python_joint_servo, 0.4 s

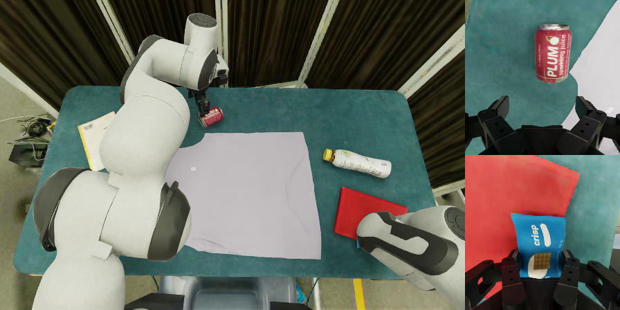R joints -15 4 -16 -160 5 163 7, 315 -447 39, -2 1 -100, -100 -5 2, 46. L joints -20 49 14 -70 -2 111 5, 717 154 114, -10 16 -98, -85 -52 0, 85. Camera 231 -1 868, 38 2 -93, 7 -100 1
right.servo_j([-0.268, 0.075, -0.272, -2.791, 0.082, 2.839, 0.115])
right.gripper.move(0.046)
left.servo_j([-0.341, 0.849, 0.240, -1.228, -0.039, 1.934, 0.088])
left.gripper.move(0.085)

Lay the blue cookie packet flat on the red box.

right.servo_j([-0.276, 0.134, -0.247, -2.748, 0.146, 2.877, 0.061])
right.gripper.move(0.006)
